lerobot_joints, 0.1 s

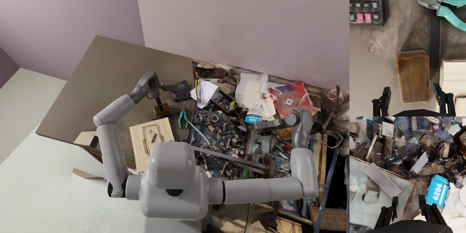R joints -53 96 49 -74 20 -26 78, 395 -492 87, 19 32 -93, 95 19 26, 36. L joints -102 20 107 -60 -40 56 -68, 544 117 77, 5 -13 -99, -93 -38 0, 72. Camera -120 -5 1155, 48 2 -88, 5 -100 0
{"right_j1.pos": -52.9, "right_j2.pos": 96.0, "right_j3.pos": 49.1, "right_j4.pos": -73.8, "right_j5.pos": 19.6, "right_j6.pos": -26.3, "right_j7.pos": 78.0, "right_grip.pos": 49, "left_j1.pos": -102.4, "left_j2.pos": 20.4, "left_j3.pos": 107.3, "left_j4.pos": -59.9, "left_j5.pos": -39.6, "left_j6.pos": 56.5, "left_j7.pos": -68.5, "left_grip.pos": 100}

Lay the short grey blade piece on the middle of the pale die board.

{"right_j1.pos": -52.7, "right_j2.pos": 97.9, "right_j3.pos": 49.1, "right_j4.pos": -75.4, "right_j5.pos": 15.4, "right_j6.pos": -30.9, "right_j7.pos": 78.8, "right_grip.pos": 49, "left_j1.pos": -102.7, "left_j2.pos": 19.8, "left_j3.pos": 107.8, "left_j4.pos": -59.3, "left_j5.pos": -39.3, "left_j6.pos": 56.3, "left_j7.pos": -68.9, "left_grip.pos": 100}
